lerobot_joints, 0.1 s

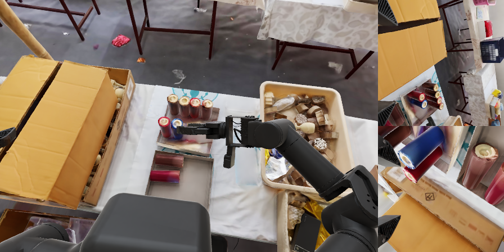R joints -62 -45 71 -93 75 -41 -13, 444 45 189, 8 90 -43, -57 39 72, 78. L joints 64 49 120 -135 84 76 -42, 266 435 446, 75 -32 -58, -39 -92 1, 108. Camera 99 -52 923, 44 9 -89, 20 -98 0
{"right_j1.pos": -62.3, "right_j2.pos": -44.7, "right_j3.pos": 71.3, "right_j4.pos": -93.1, "right_j5.pos": 74.7, "right_j6.pos": -41.0, "right_j7.pos": -12.6, "right_grip.pos": 72, "left_j1.pos": 64.1, "left_j2.pos": 48.9, "left_j3.pos": 120.4, "left_j4.pos": -135.4, "left_j5.pos": 84.0, "left_j6.pos": 75.6, "left_j7.pos": -42.3, "left_grip.pos": 100}

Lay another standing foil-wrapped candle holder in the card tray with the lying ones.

{"right_j1.pos": -58.5, "right_j2.pos": -45.4, "right_j3.pos": 70.1, "right_j4.pos": -91.4, "right_j5.pos": 67.8, "right_j6.pos": -38.5, "right_j7.pos": -9.6, "right_grip.pos": 72, "left_j1.pos": 64.1, "left_j2.pos": 48.9, "left_j3.pos": 120.4, "left_j4.pos": -135.4, "left_j5.pos": 84.0, "left_j6.pos": 75.6, "left_j7.pos": -42.3, "left_grip.pos": 100}
